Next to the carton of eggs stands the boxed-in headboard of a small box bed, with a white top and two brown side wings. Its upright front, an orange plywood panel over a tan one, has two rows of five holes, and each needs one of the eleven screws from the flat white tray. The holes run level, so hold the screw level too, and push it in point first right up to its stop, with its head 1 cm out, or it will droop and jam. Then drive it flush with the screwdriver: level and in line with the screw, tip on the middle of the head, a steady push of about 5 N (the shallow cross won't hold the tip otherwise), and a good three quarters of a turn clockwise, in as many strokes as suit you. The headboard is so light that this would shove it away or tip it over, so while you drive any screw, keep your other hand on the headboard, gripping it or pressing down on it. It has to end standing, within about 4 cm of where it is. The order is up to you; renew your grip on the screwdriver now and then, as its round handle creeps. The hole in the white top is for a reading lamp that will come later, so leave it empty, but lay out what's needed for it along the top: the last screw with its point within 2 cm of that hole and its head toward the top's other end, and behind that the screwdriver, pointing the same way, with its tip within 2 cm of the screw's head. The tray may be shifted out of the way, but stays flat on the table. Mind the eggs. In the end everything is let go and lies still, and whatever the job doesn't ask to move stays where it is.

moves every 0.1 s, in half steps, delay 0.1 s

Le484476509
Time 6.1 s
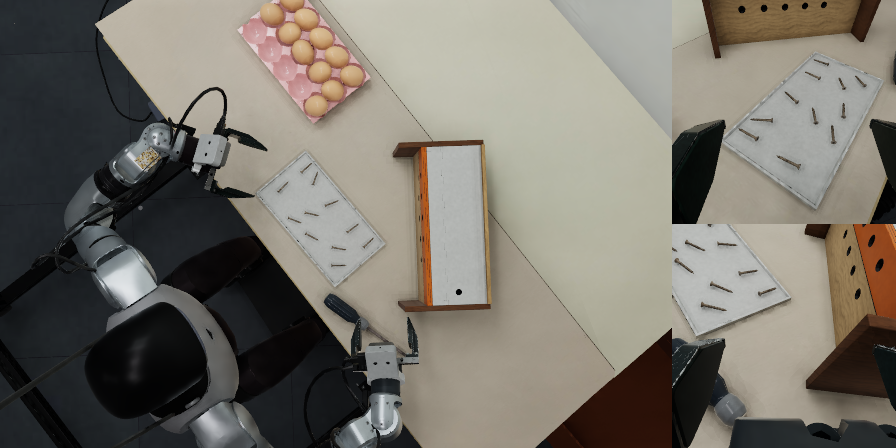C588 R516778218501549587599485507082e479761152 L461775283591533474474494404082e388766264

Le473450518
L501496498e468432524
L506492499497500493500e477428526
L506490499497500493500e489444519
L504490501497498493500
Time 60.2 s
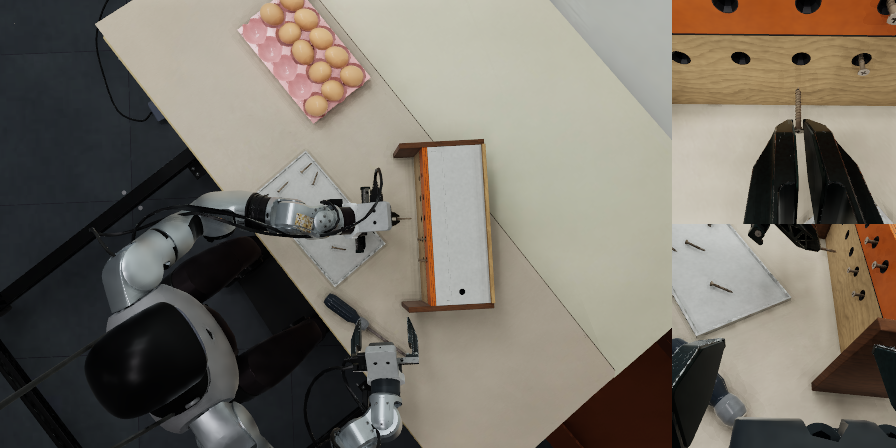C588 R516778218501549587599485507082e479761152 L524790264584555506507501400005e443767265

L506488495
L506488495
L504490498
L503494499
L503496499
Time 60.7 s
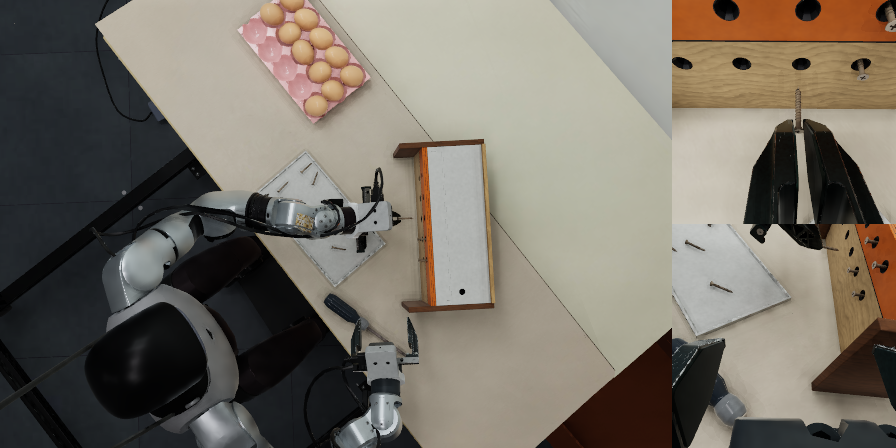C588 R516778218501549587599485507082e479761152 L525790264584554506507501400005e443766265

hold
hold
hold
hold
L508500498
L518498495499496502496
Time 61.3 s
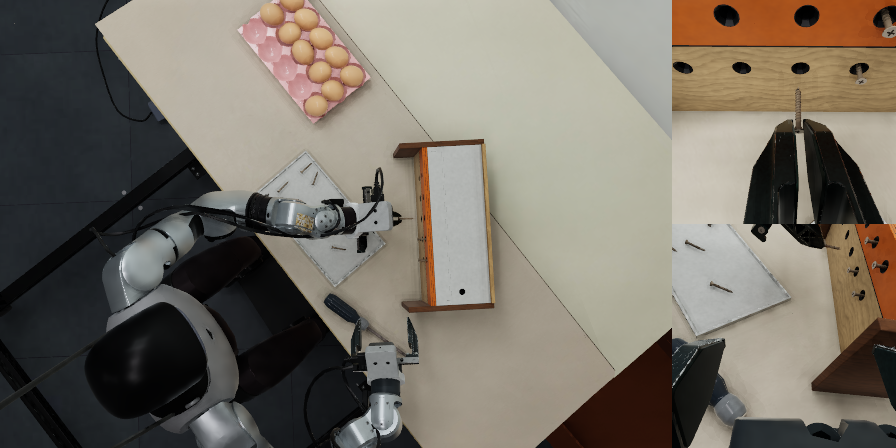C588 R516778218501549587599485507082e479761152 L525789264584553506507501400005e444766265

L526498498
L523504502
L517506507
L514504507
L515502503
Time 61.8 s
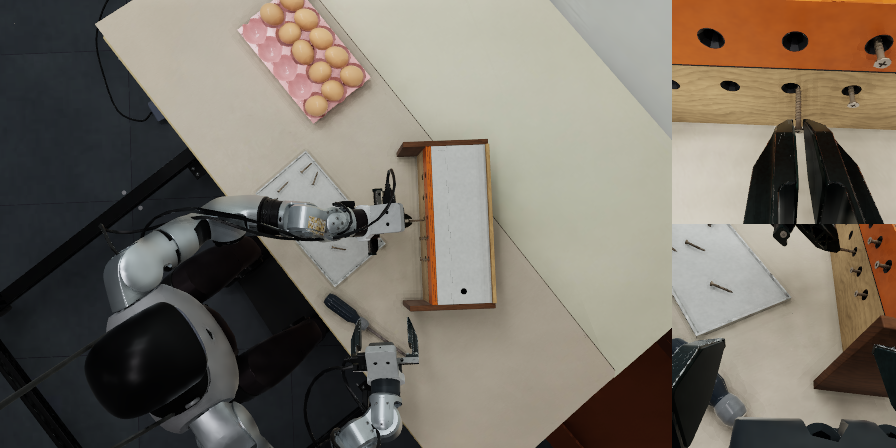C588 R516778218501549587599485507082e479761152 L530788263584554507508499400005e448764263

L514504500
L513502499
L511500498
L511500498
L508500498
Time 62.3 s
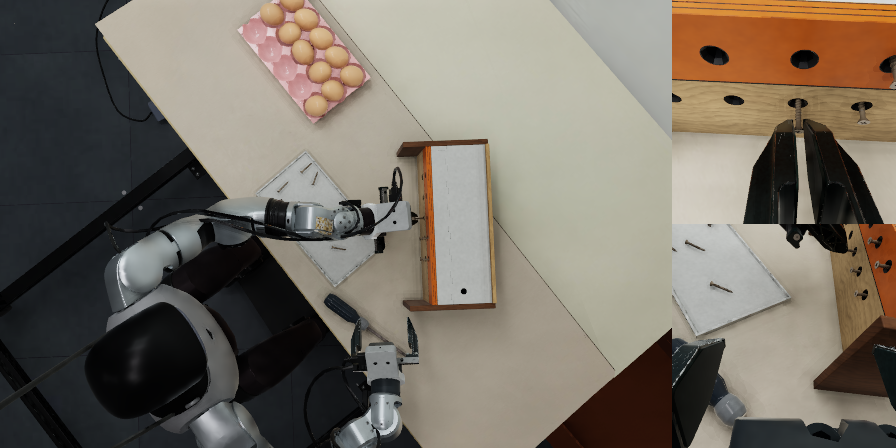C588 R516778218501549587599485507082e479761152 L533789264584554508509500400005e451762262

L506500499
hold
hold
hold
hold
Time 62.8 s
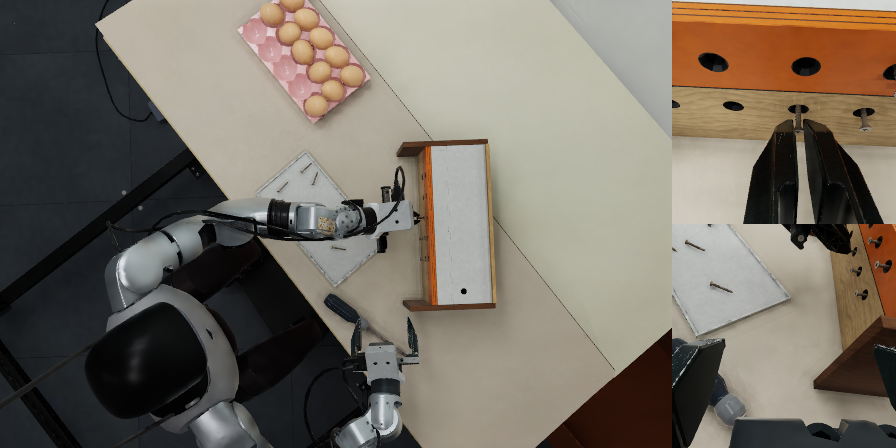C588 R516778218501549587599485507082e479761152 L533789264584554507509500400005e451761261

hold
hold
L503498499
L506498499500502500496
L506498499
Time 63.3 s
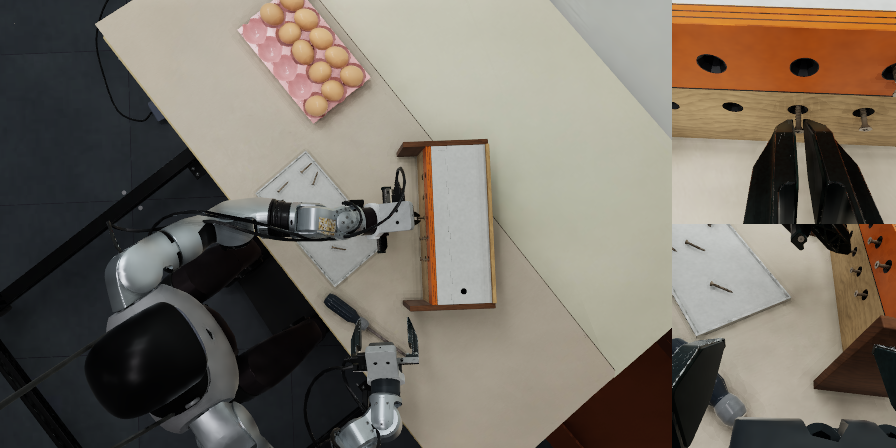C588 R516778218501549587599485507082e479761152 L534789264584554507509500400005e452761261

hold
hold
hold
hold
L503498499501502498496
L504498498501504498496
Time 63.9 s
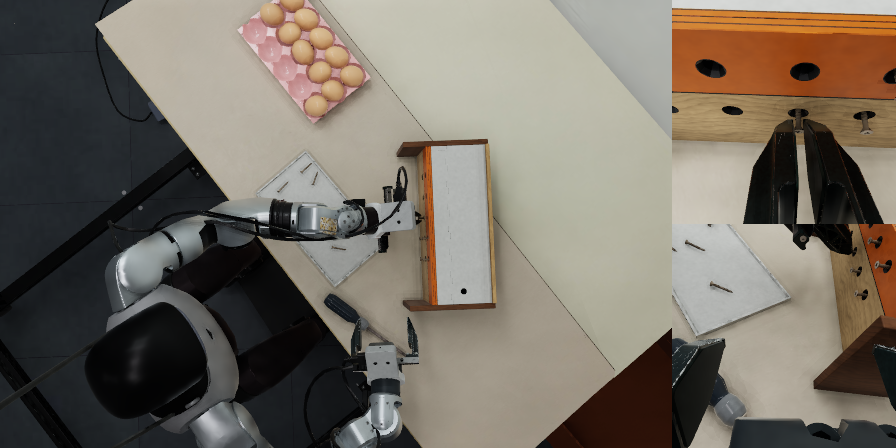C588 R516778218501549587599485507082e479761152 L534789264584554507508500400005e452760261

L504498498
hold
hold
hold
L501498498498502499520
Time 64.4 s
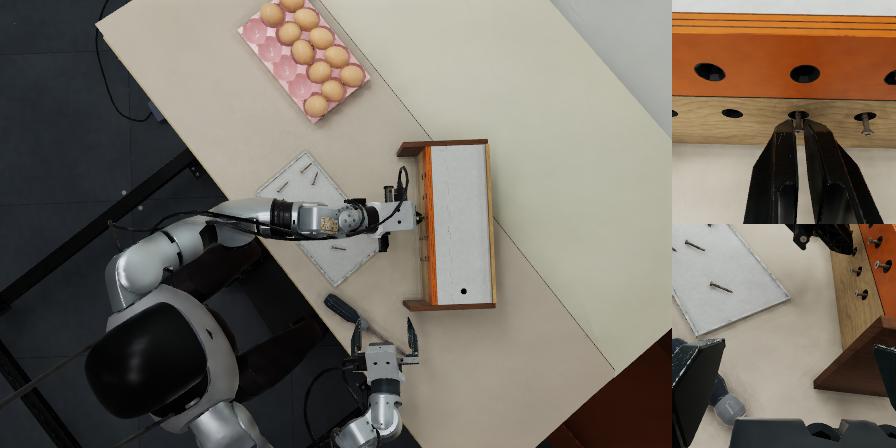C588 R516778218501549587599485507082e479761152 L534789264584554506507501400005e452760261

L501498498498502499520
L500500500500500500514
L497508505
L497508505
L498506503
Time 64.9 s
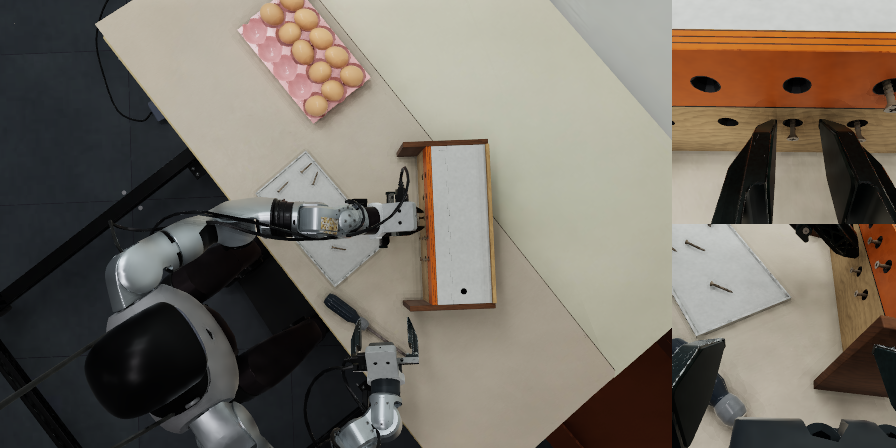C588 R516778218501549587599485507082e479761152 L535788264585553505506500400024e452760261

L499504502
L492504502
L487502501
L473498496
L463496501
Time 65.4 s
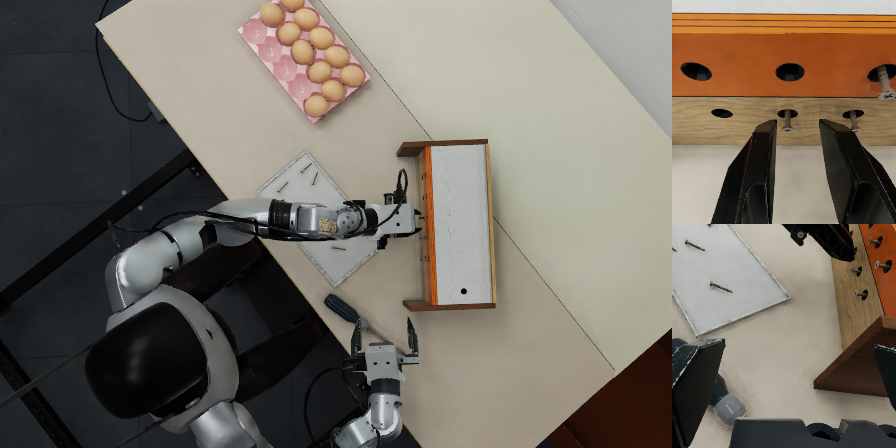C588 R516778218501549587599485507082e479761152 L534789263584554505505501400024e451761262

L444498500499506502500
L431500501499510502500
L430502503499512502500
L431502498499512502500
L428504499499512502500
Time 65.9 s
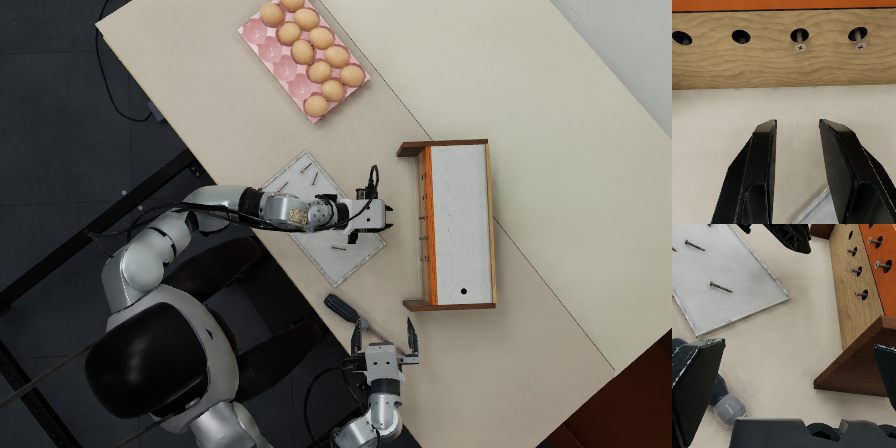C588 R516778218501549587599485507082e479761152 L520791265583556501501501400024e439767268

L423506503499512502500
L450500499498510499500
L450500499497510501500
L437506503497510501500
L420510510498510503500
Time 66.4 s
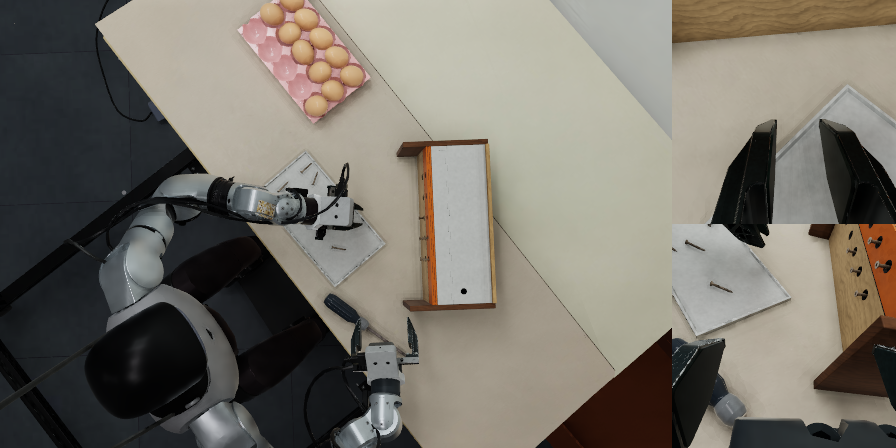C588 R516778218501549587599485507082e479761152 L505794266581558495493501400024e426769273

L450498502498508499500
L453496501498510499500
L443502505498510499500
L432508511499508502500
L451500505498508499500
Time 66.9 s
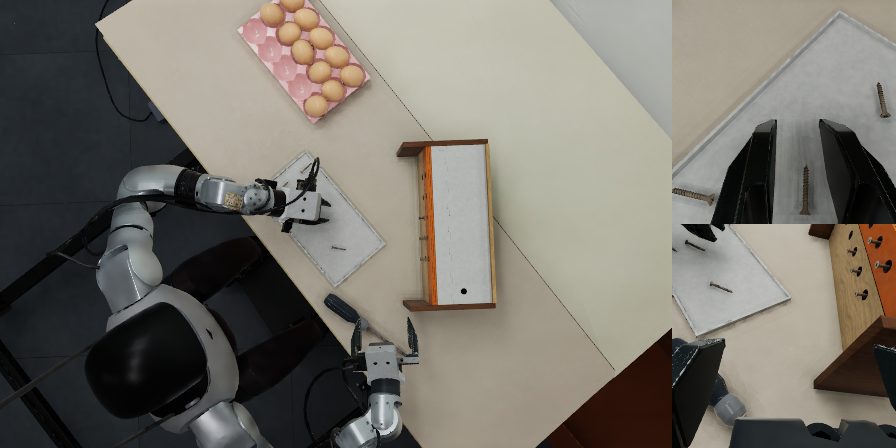C588 R516778218501549587599485507082e479761152 L490797267578561489486500401024e412767276

L461496507499506497500
L465498508499504497500
L470500508501504498500
L477498508
L479498510
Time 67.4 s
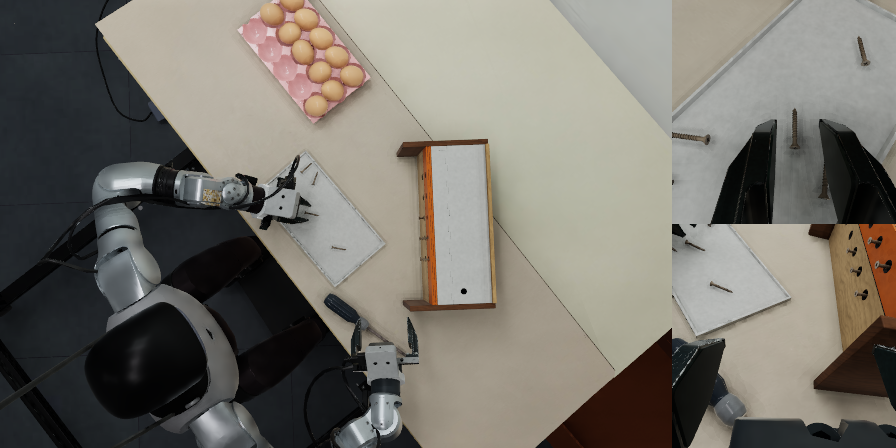C588 R516778218501549587599485507082e479761152 L482798267578561484481499402024e403763276

L480500508500500500500
L482500509
L482500509502502501500
L482500509
L487500508
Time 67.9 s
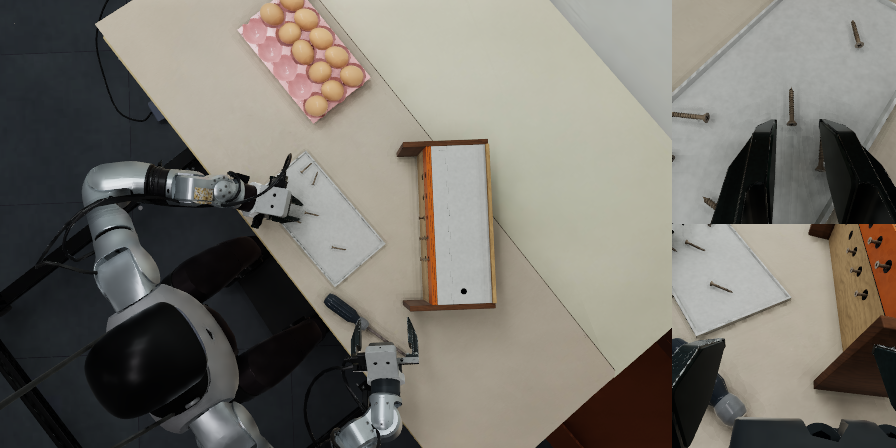C588 R516778218501549587599485507082e479761152 L478798267577561482479498402024e399761276

L493500507
L494500508
L494500508
L494500508
L494502508
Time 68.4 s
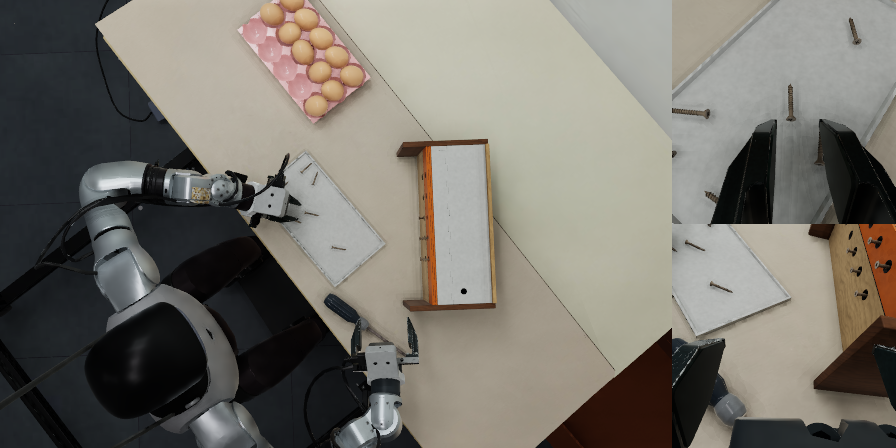C588 R516778218501549587599485507082e479761152 L477798268577561482478499402024e398761276

L497500505
hold
hold
hold
hold
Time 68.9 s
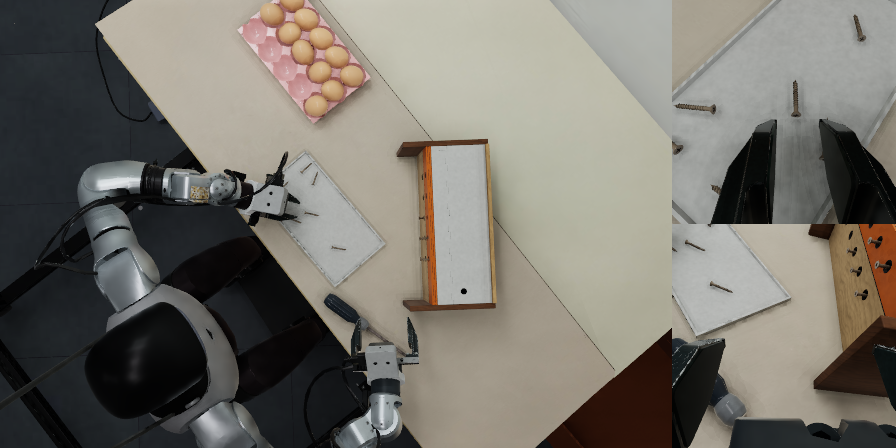C588 R516778218501549587599485507082e479761152 L477798268577561483479499402024e398761276

hold
L508508498500500500492
L515512496500500500492
L517516497500500500495
L511518498
L511518498
L514514497
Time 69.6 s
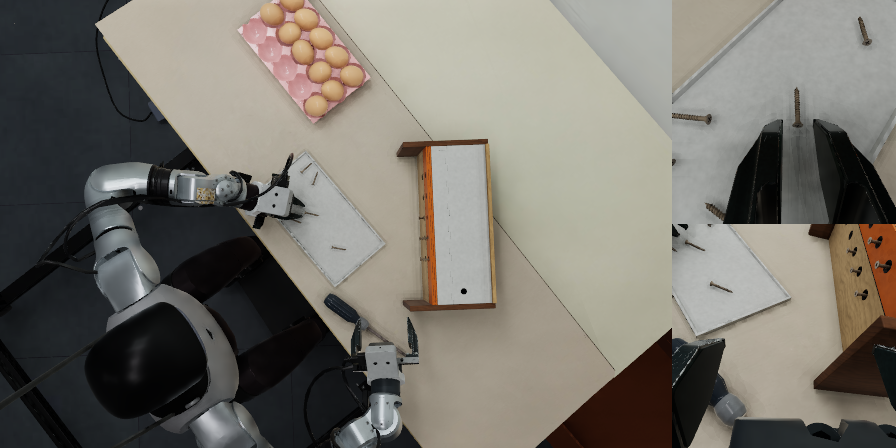C588 R516778218501549587599485507082e479761152 L479800268578561483479499402017e400763276

L512512496
L507512497
L502514497
L501510498
L502504497
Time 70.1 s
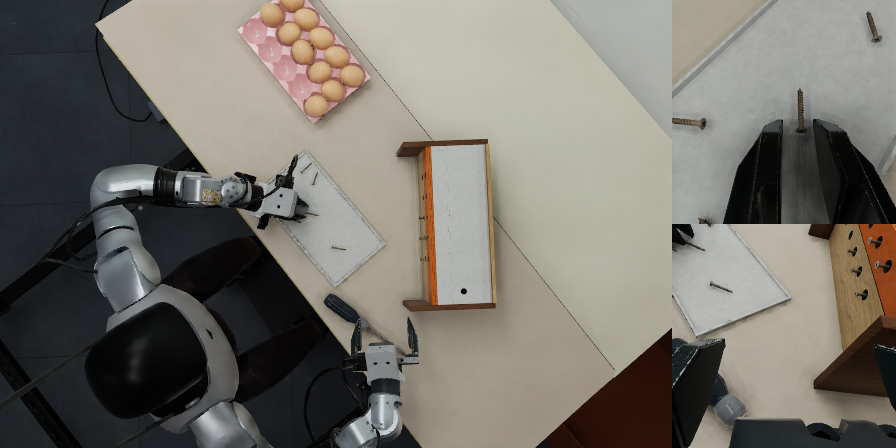C588 R516778218501549587599485507082e479761152 L481802268577561483479500402017e402764275

L501502496
L501502496
L501502496
L501502496
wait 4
L502500501500500500484
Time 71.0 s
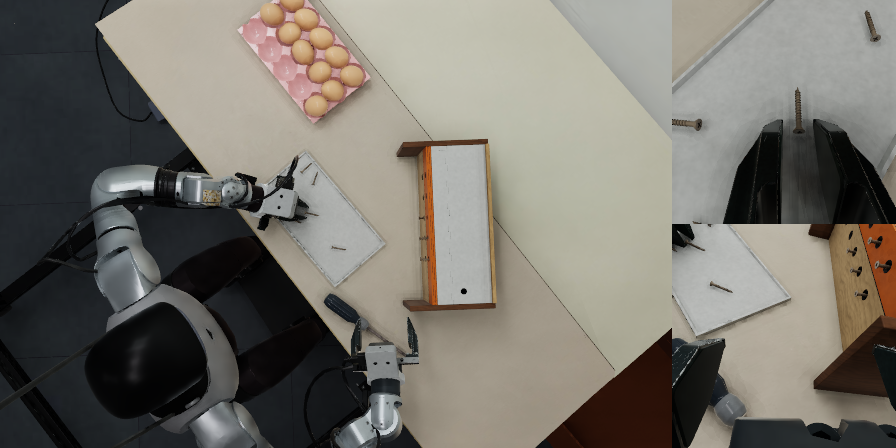C588 R516778218501549587599485507082e479761152 L481802267577561483479499402017e402765275

L500500500500500500484
hold
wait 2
L518476498500498500496
L536454498499496497496
L556450493498492496496
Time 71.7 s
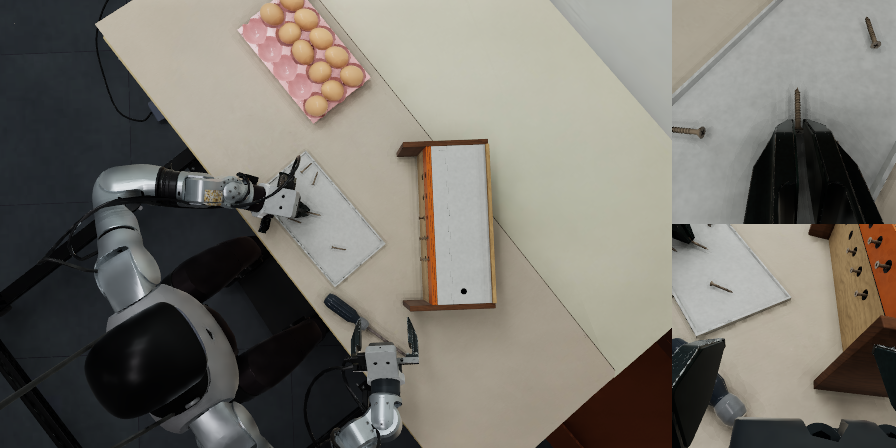C588 R516778218501549587599485507082e479761152 L483800267578561483479500402005e404765275

L563462493497488498496
L568470493498486499496
L541490497499490504496
L543490498499490502496
L554482499500488500496
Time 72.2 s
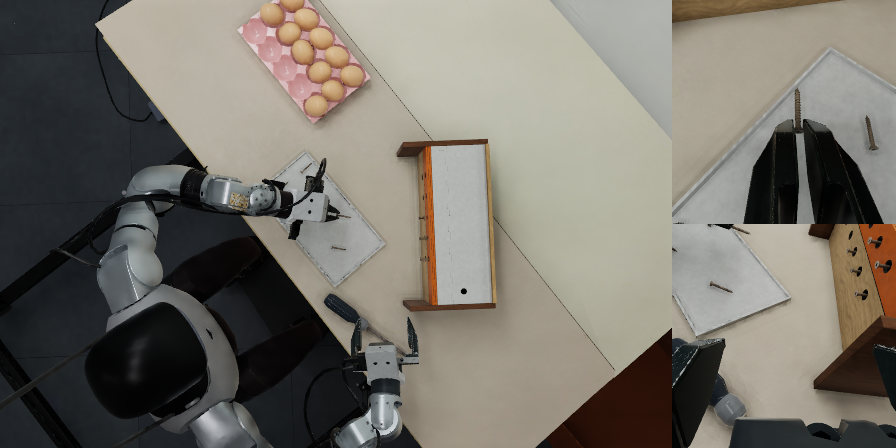C588 R516778218501549587599485507082e479761152 L497791266581557489486500401005e418767275

L571470493499488497496
L546484497500490500496
L547486499499490502496
L556480497498490499496
L562472494499490497496
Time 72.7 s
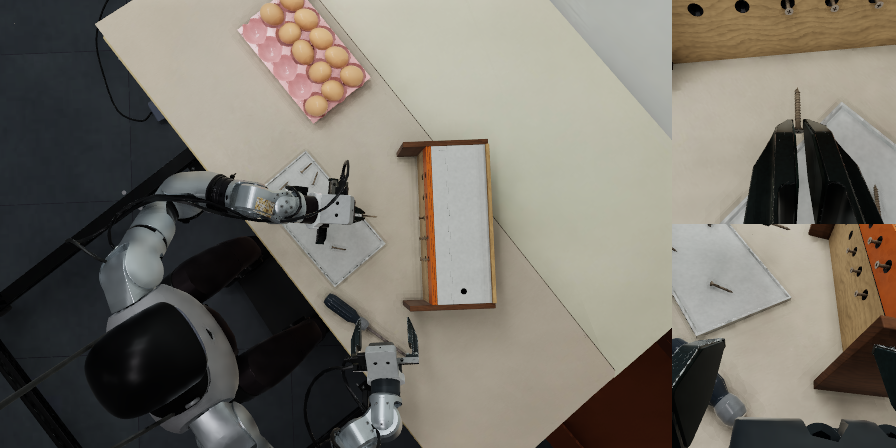C588 R516778218501549587599485507082e479761152 L510786264583555495493500400005e430767273

L548484501501490498496
L540486501503492499496
L536484501501492498496
L533482498501494498496
L527486499
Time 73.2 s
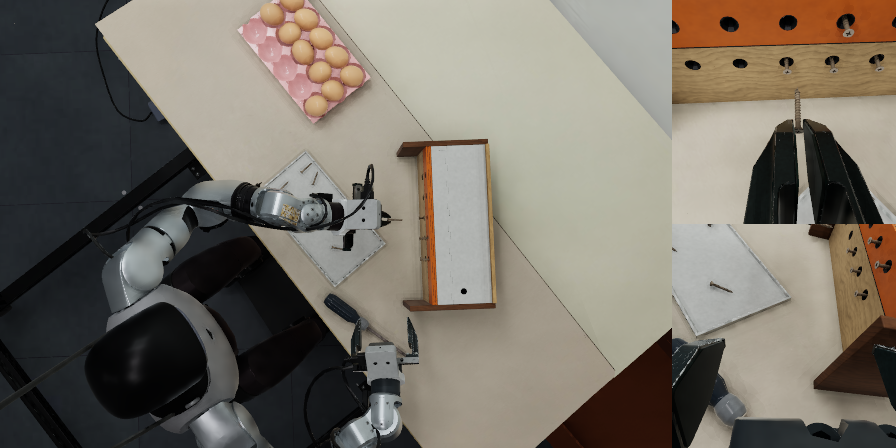C588 R516778218501549587599485507082e479761152 L520782263584554499499499400005e440765269

L522486500502496497496
L519486496
L519486496
L521484498502498497496
L519486496
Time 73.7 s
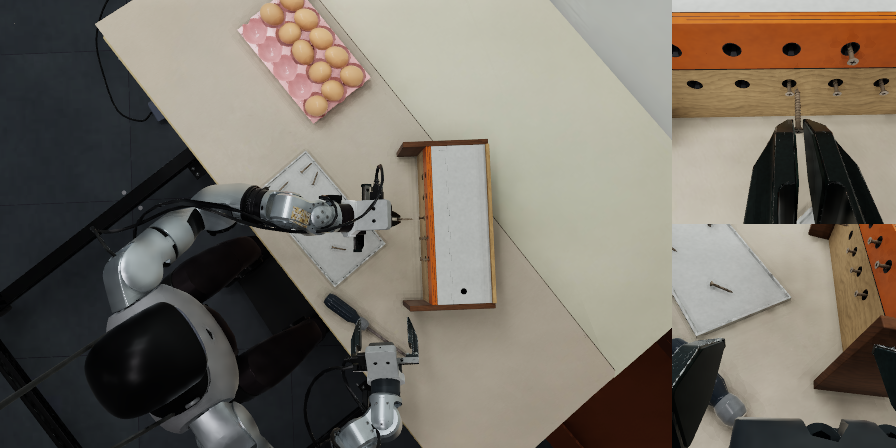C588 R516778218501549587599485507082e479761152 L524781264584554502502500400005e444763268

L515486496
L511488495
L505490496
L505490493
L505488493
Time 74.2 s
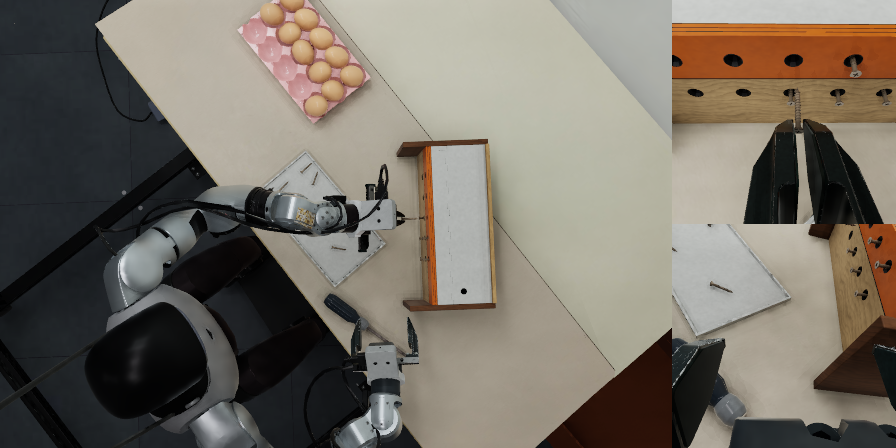C588 R516778218501549587599485507082e479761152 L526781263584554502503499400005e446762267

L505488493
L503490495
L502494497
hold
hold
hold
